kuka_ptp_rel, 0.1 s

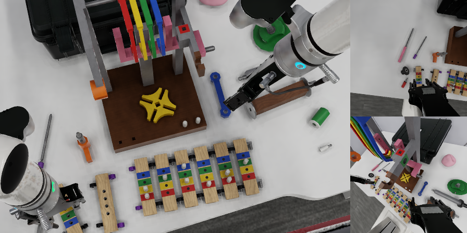R joints 31 119 -87 -76 34 86 -15, 367 -119 121, 15 31 -94, 55 -81 -19, 61. L joints -25 -109 113 80 -31 -86 -42, 272 215 49, 0 0 -100, 19 -98 0, 42. Camera 110 69 822, 32 -9 -94, -27 -96 0

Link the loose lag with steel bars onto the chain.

L: PTP_REL {A1 0.02, A2 -0.18, A3 0.13, A4 -0.85, A5 0.12, A6 0.77, A7 0.31}
L: GRIP(40.5)
